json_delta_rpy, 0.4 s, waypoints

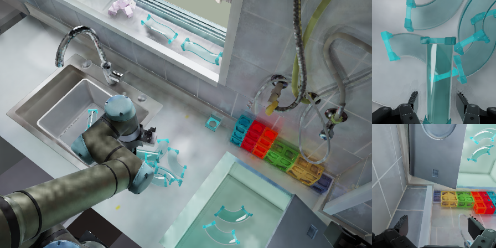R 377 -285 628, 48 -3 -87, 1 100 -3, 88. L 380 315 236, 0 0 -100, -93 -36 0, 59. Camera 166 -47 1156, 39 27 -88, 56 -83 0

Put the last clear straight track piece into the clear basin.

{"left": {"position": {"x": -1.0, "y": -0.1, "z": -16.2}, "rotation": {"roll": 0.1, "pitch": 0.1, "yaw": 0.0}}}
